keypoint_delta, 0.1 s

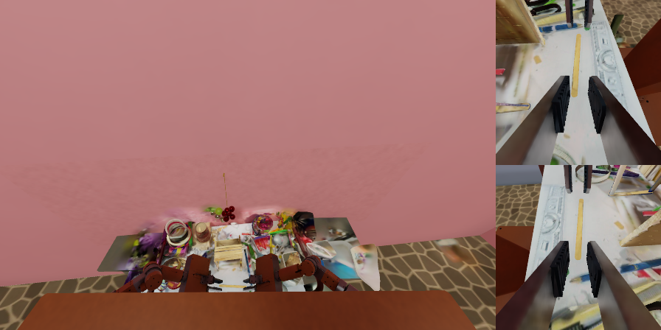R 3 842 199, -71 70 -1, -2 -1 100, 19. L -118 841 197, 71 71 1, 1 0 -100, 19. Base. Camera 871, 0 66 75, 100 -1 0

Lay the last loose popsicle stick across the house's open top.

R496501500499500504501500504 L502503503499501503500501494 B500500500
